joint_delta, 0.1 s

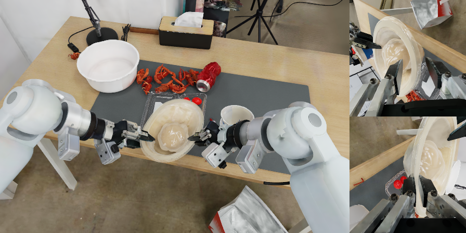R joints -91 -59 82 75 60 37 -63, 512 -13 144, 25 67 -70, 25 66 71, 9. L joints 92 42 -92 -83 -48 -33 72, 480 106 143, 30 -65 -70, -21 67 -71, 39. Camera 146 -35 749, 58 11 -81, 19 -98 0

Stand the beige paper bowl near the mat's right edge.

R499500499501499500499491 L499500500503498499503501
